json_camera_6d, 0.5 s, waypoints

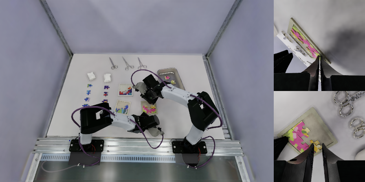R 87 71 997, -31 27 91, 49 -78 39, 14. L 59 154 991, 34 -11 93, -58 76 31, 0. Camera 942, 0 -52 -86
{"right": {"position": [0.087, 0.071, 0.997], "rotation": [-0.816, -0.568, -0.106, 0.491, -0.778, 0.392], "gripper": 0.014}, "left": {"position": [0.059, 0.154, 0.991], "rotation": [0.740, 0.644, -0.194, -0.578, 0.757, 0.306], "gripper": 0.000}}

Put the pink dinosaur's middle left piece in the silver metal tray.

{"right": {"position": [0.064, 0.089, 0.986], "rotation": [-0.828, -0.138, -0.544, -0.138, -0.889, 0.436], "gripper": 0.014}, "left": {"position": [0.056, 0.159, 0.994], "rotation": [0.732, 0.652, -0.198, -0.594, 0.752, 0.285], "gripper": 0.000}}
